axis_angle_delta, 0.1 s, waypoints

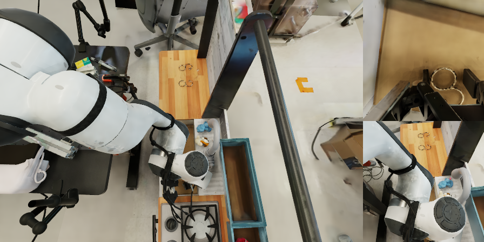R 590 -180 30, -11 -4 -99, -35 94 1, 51. Camera 592 -215 849, -3 33 -94, 100 8 0

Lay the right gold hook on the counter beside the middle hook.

position: 0.5 -0.2 -0.4; rotation: 0.00 -0.98 -0.21 1.3; gripper: 5.0
